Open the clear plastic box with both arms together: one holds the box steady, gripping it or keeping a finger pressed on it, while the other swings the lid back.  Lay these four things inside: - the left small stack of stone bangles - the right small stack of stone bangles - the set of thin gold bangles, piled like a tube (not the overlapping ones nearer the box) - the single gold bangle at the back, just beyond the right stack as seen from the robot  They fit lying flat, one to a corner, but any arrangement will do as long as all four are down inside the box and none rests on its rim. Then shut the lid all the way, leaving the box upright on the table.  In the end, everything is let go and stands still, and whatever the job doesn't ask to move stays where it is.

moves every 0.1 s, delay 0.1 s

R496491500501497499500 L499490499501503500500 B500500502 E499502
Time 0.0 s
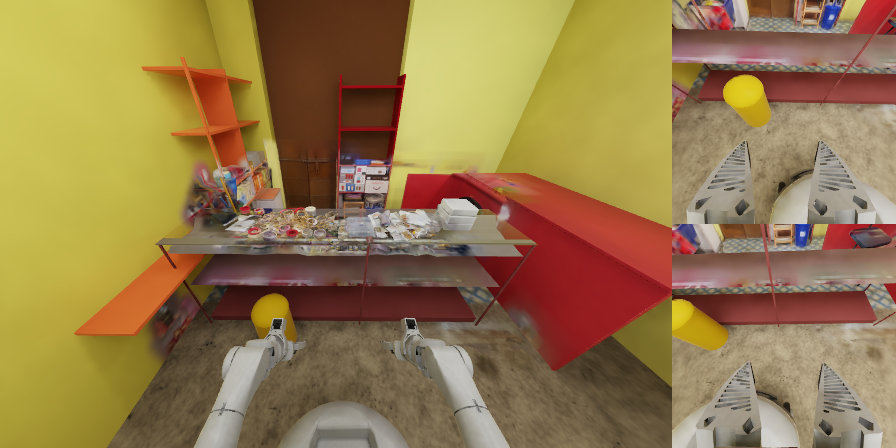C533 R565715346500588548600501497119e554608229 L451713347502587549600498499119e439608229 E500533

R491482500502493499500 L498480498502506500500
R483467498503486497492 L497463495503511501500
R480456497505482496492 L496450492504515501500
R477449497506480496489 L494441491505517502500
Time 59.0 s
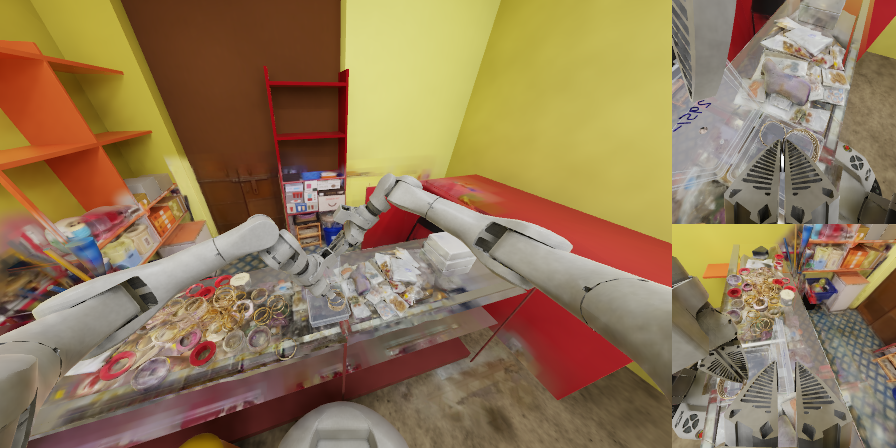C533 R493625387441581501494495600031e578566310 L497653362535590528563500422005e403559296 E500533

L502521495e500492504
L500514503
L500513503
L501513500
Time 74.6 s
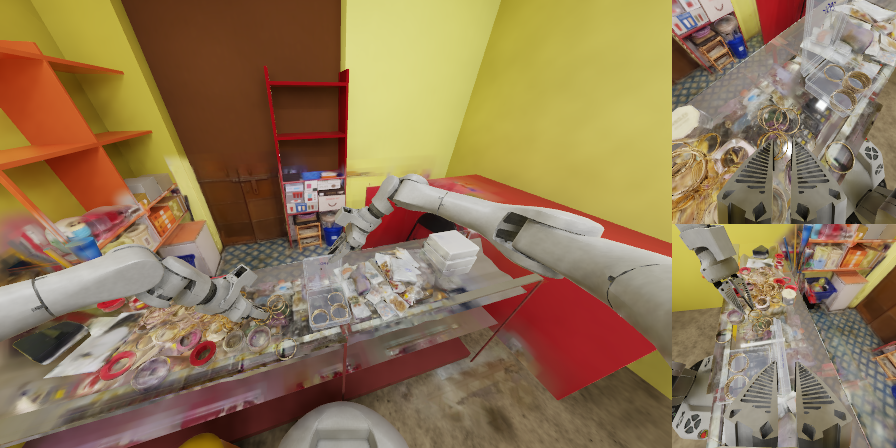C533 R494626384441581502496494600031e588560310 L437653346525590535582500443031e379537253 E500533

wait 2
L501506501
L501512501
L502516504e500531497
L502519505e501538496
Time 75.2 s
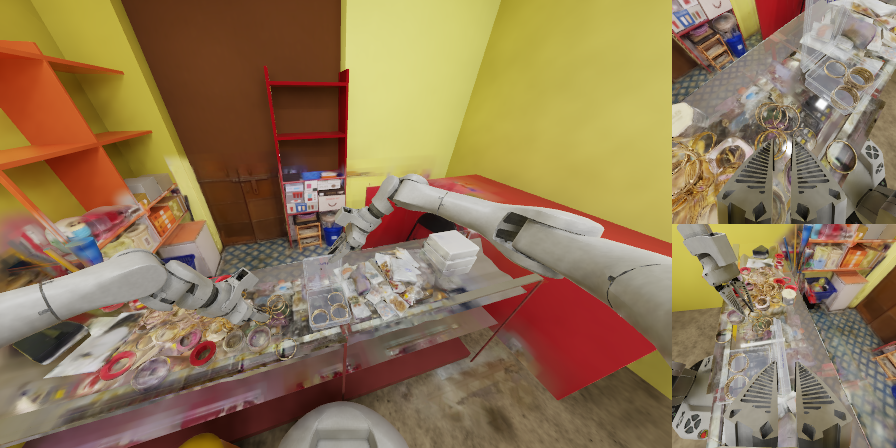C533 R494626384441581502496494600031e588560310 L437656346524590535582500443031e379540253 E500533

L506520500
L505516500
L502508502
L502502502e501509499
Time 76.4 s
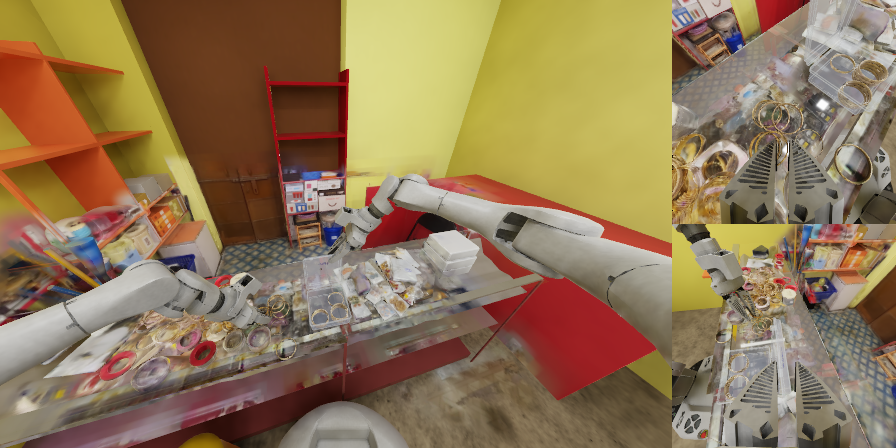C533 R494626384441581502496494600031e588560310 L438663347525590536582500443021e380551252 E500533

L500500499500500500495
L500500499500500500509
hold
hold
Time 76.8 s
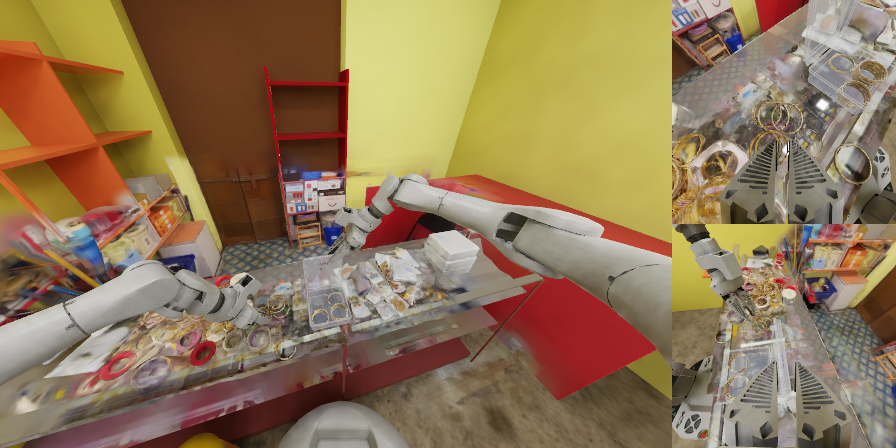C533 R494626384441581502496494600031e588560310 L438663347525590536582500443020e380551252 E500533

hold
L500492500500500500490
L500483500
L500472499
L500466498e498493496
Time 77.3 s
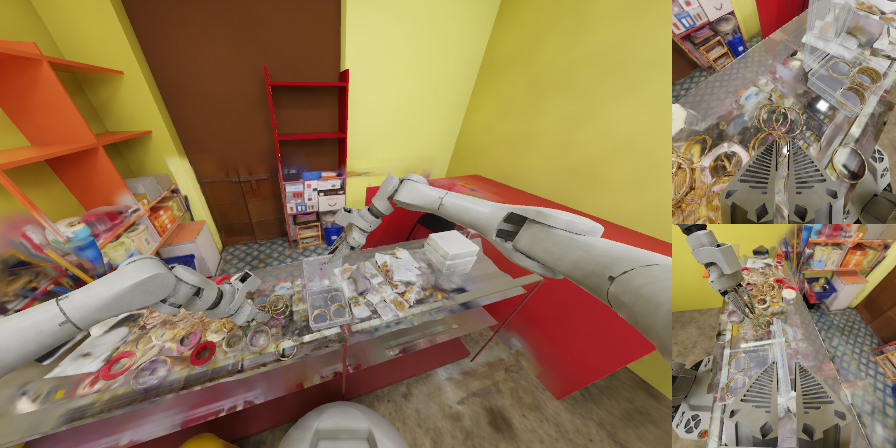C533 R494626384441581502496494600031e588560310 L438658348525590536582500443020e380550252 E500533

L512469498e501504503
L527475497499499500490
L540482506
L547489511e511522533
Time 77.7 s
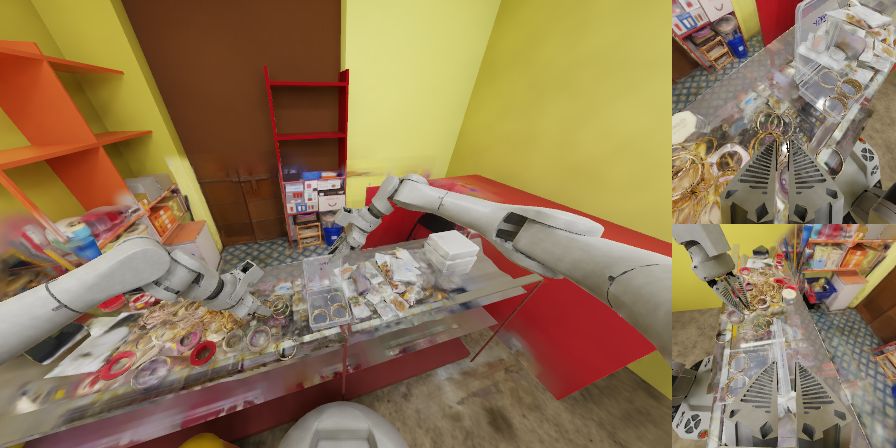C533 R494626384441581502496494600031e588560310 L444649346523591535583500444020e380552254 E500533

L557491518e516519544
L557488529503499499490
L563486535503498499490
L566488534503499499490
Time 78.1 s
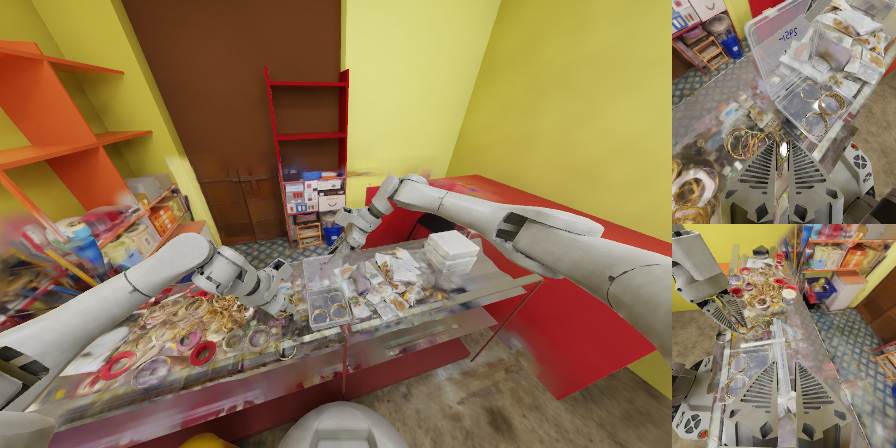C533 R494626384441581502496494600031e588560310 L465650349522592533583500445020e388562270 E500533

L564489534503499498490e533505553
L561493530502499498490e529488551
L536493525503498498490
L515491520503498498490
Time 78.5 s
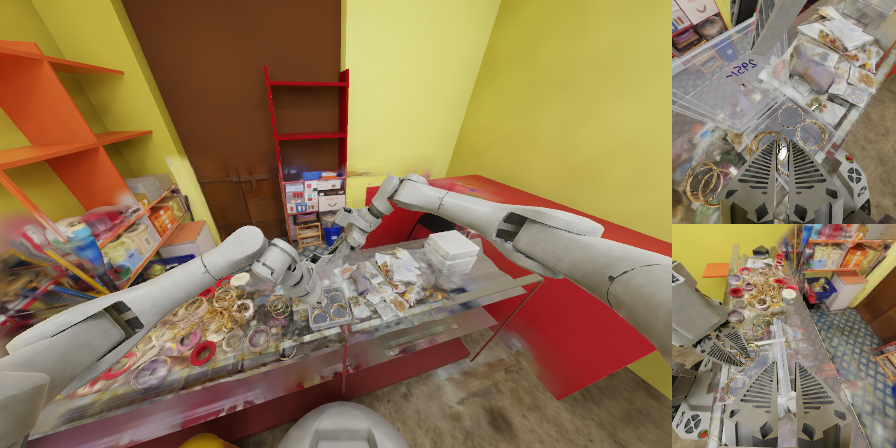C533 R494626384441581502496494600031e588560310 L488651357523591534584500445020e400565289 E500533

L504498507e500491506
L503499503e499491505
L499494507
L501496505
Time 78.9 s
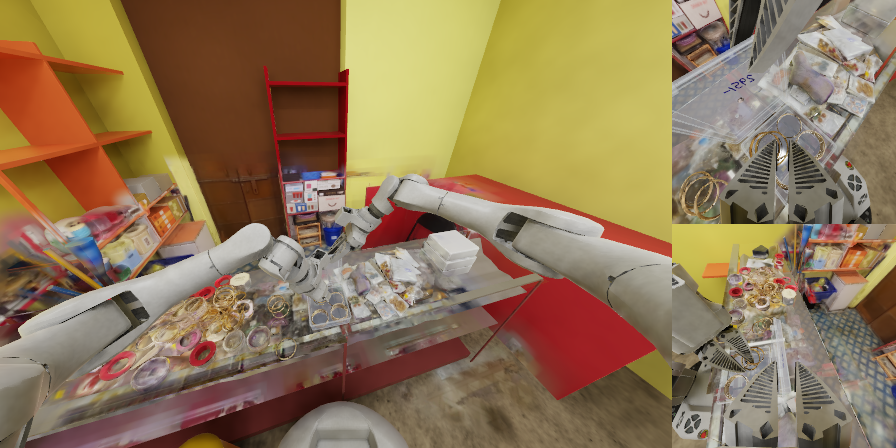C533 R494626384441581502496494600031e588560310 L490650359523591535584500446020e401563292 E500533

L501497503
L501498503
L501498502
L500499502
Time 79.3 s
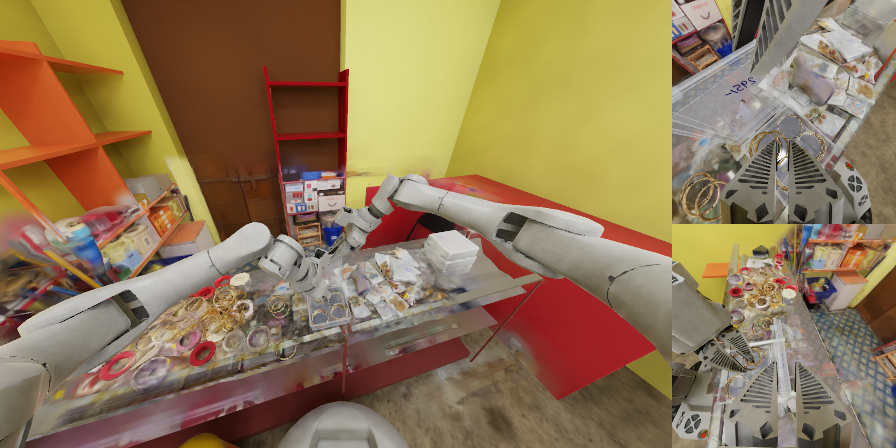C533 R494626384441581502496494600031e588560310 L490650360523590536584500446020e401563292 E500533

hold
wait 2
L500504500
L499508500
L499512498
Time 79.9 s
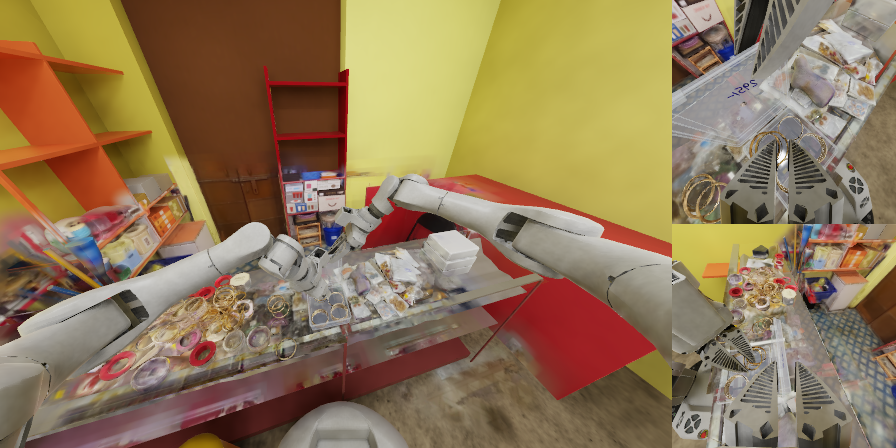C533 R494626384441581502496494600031e588560310 L490650361523590537584500446020e401562292 E500533

L500514497e498491504
L500513498e497487505
L496505508
L496504507
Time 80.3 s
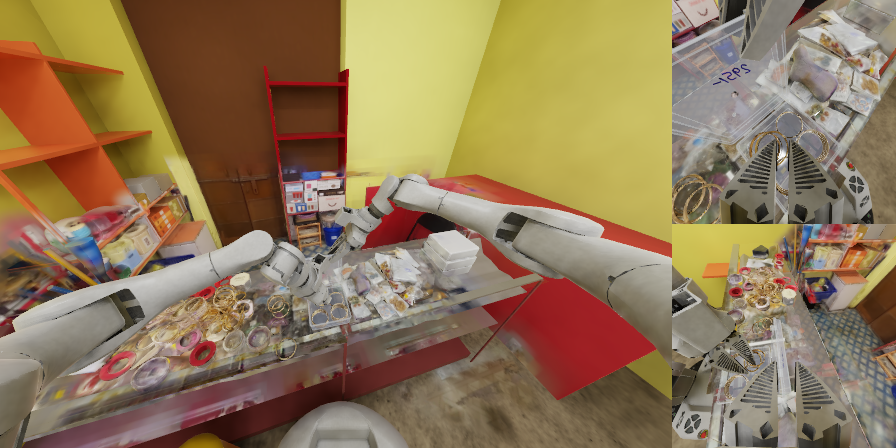C533 R494626384441581502496494600031e588560310 L490655360523590536584500446020e400561293 E500533

L497507502
L497509500
L497511498e499496502
L498513496e499496501
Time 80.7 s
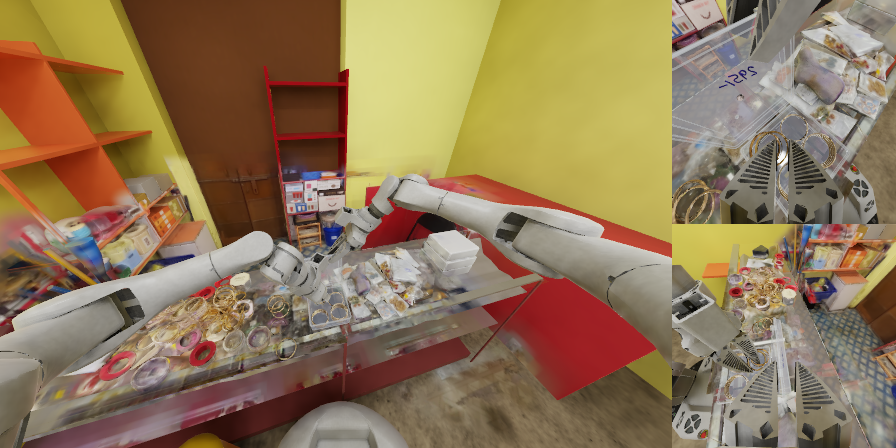C533 R494626384441581502496494600031e588560310 L489657362523590536584500446020e400560293 E500533

L496508502
L497508501
L498509498
L499509497
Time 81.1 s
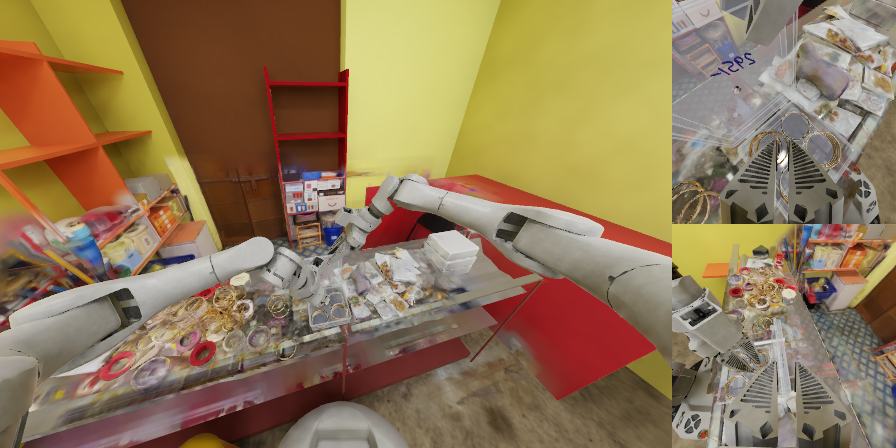C533 R494626384441581502496494600031e588560310 L488660362523590537584500446020e400560293 E500533

L500508497
L501505497
L501504496
L500503497500500500514
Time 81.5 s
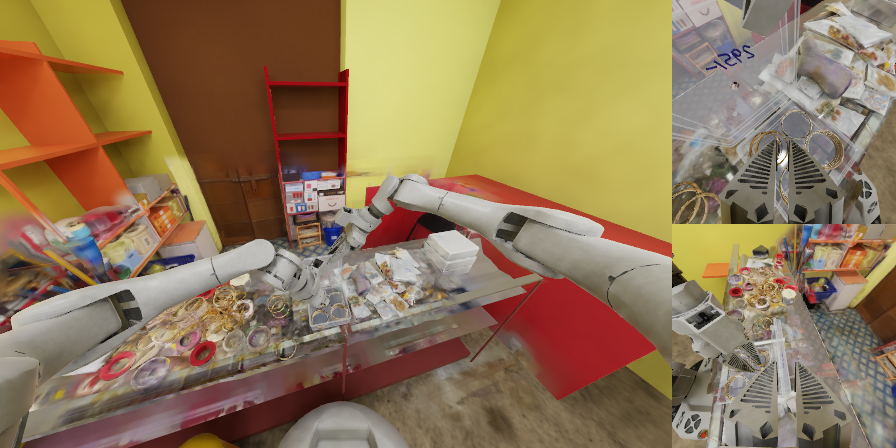C533 R494626384441581502496494600031e588560310 L488661362523590537584500446020e400560293 E500533

L500503497500500500509
L500503496499500500507
L500503497
L500503497
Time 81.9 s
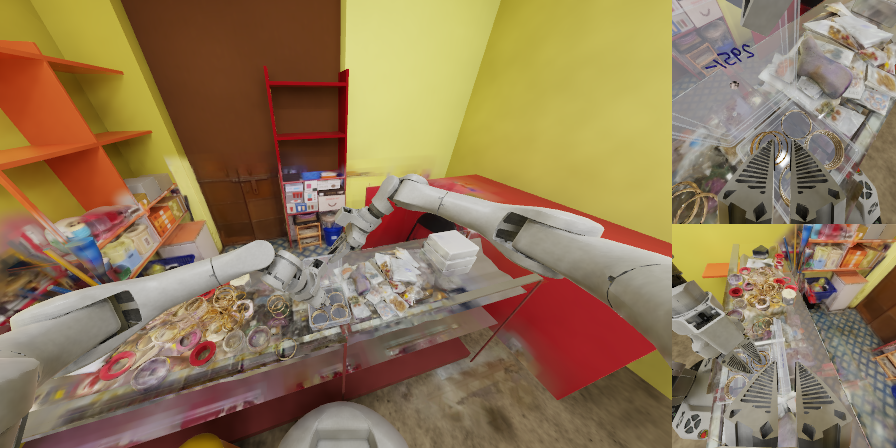C533 R494626384441581502496494600031e588560310 L488662362523590537585500447028e400560293 E500533

L501502497
L501501497
L501501498
hold
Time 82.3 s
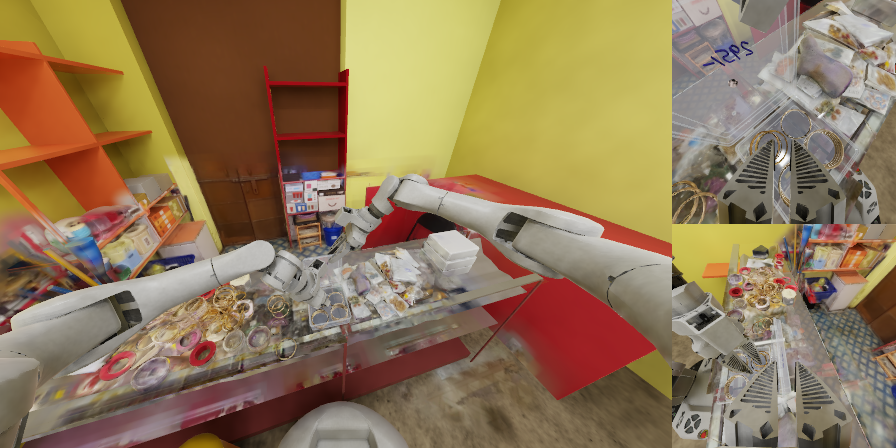C533 R494626384441581502496494600031e588560310 L489662362523590537585500447028e400560293 E500533

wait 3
L500491500
L500482500
L492469503502503500500
L485462502503506500500
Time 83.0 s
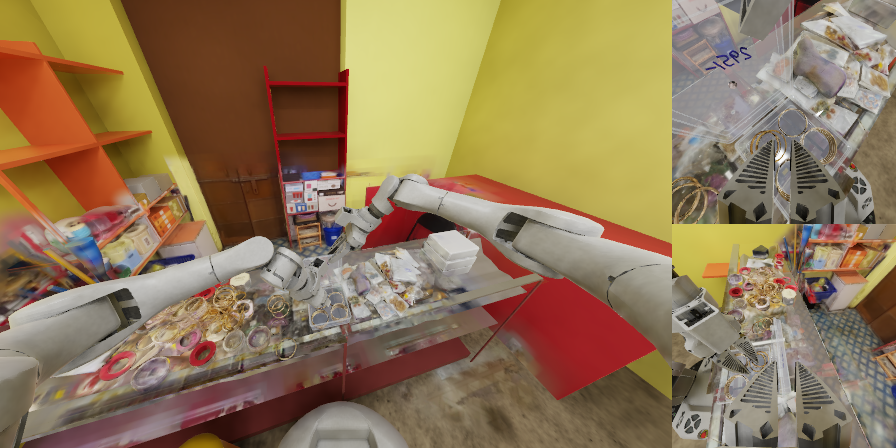C533 R494626384441581502496494600031e588560310 L488657360524590535584499445028e398557291 E500533

L466471496503513499511
L450482491504519498511
L437492487504521499514e461453449
L434495482503522498509e467452446
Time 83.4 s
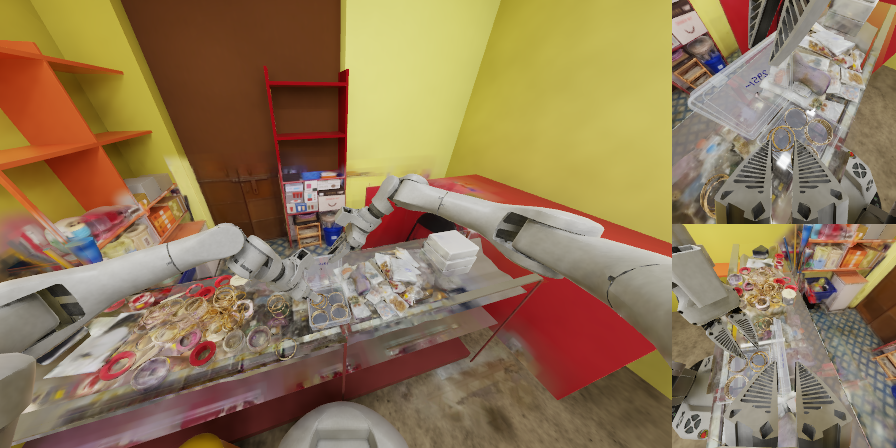C533 R494626384441581502496494600031e588560310 L478649359533588534573499431039e389547283 E500533

L444494486503519498509e476460454
L452495486502517499505e484469464
L470498490501510500500e492482479
L488500498
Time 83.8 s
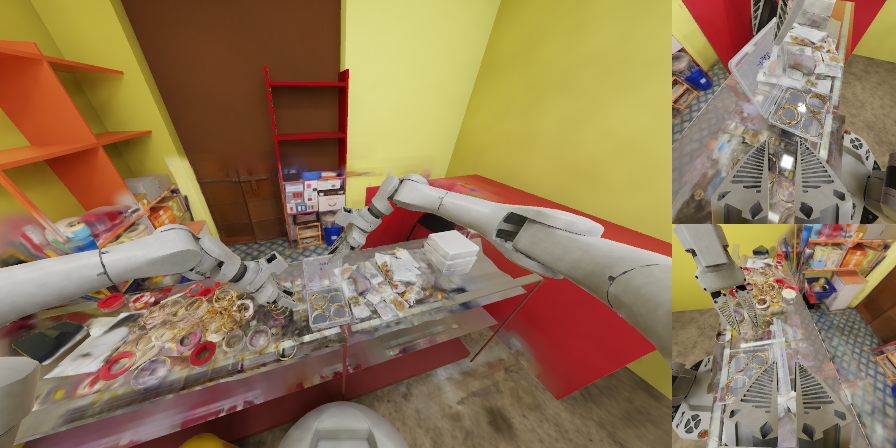C533 R494626384441581502496494600031e588560310 L462647354543586528556499417049e381536270 E500533

L498499502
L499499503
L499499503
L500499503
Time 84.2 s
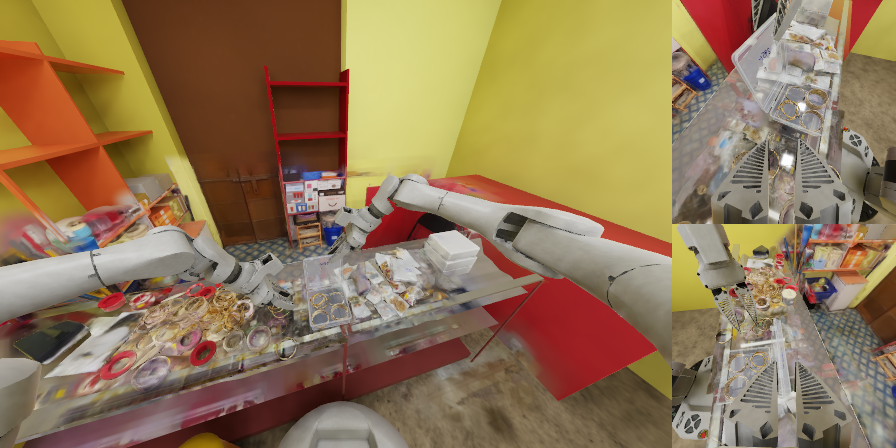C533 R494626384441581502496494600031e588560310 L460647353543586527555499417049e381534268 E500533

hold
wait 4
R502497491500501501500
R505494483500503501500
R505497475500503503500
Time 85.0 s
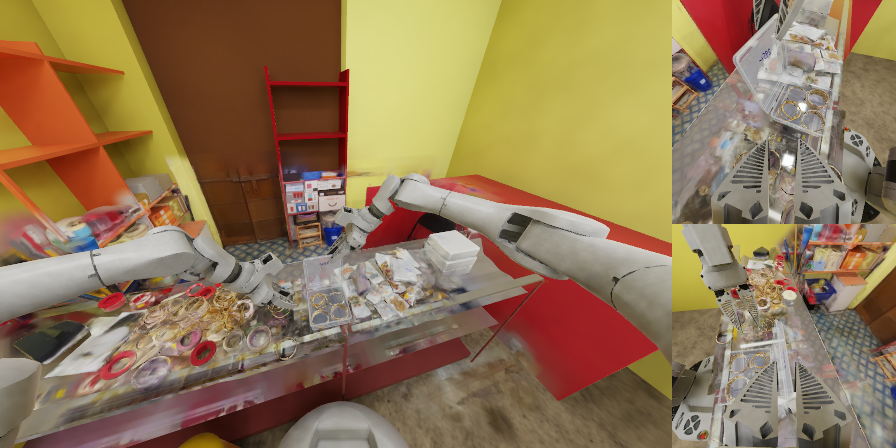C533 R494624382440580503496493600031e591561309 L460647354543586528555500416049e381535269 E500533

R503501472501503505500
R502508468503503506508
R503513466503503506508
R505519464504503506511
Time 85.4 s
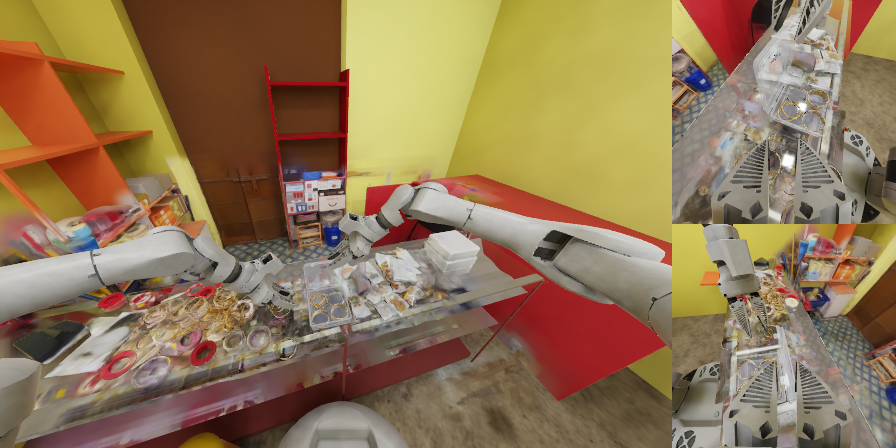C533 R494623372435575509501489599035e602565300 L460647354543586528555500416049e381535269 E500533

R505521464506503506508
R507528462509500502513
R508532463512498498510
R508535469513498496513
